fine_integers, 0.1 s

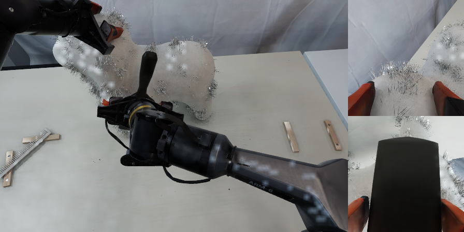R 329 18 250, 73 10 -68, 7 97 22, 68. L 479 65 369, 64 -55 -54, -75 -58 -31, 59. Camera 1 0 701, 55 -11 -83, -14 -99 3
32925,1843,24976,1939,23225,2266,6827,47940,6533,36889,22512,-13507,14160,5917

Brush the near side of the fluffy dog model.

33225,5631,24968,2902,23524,3245,2794,47763,6626,35926,22711,-13513,13659,5974
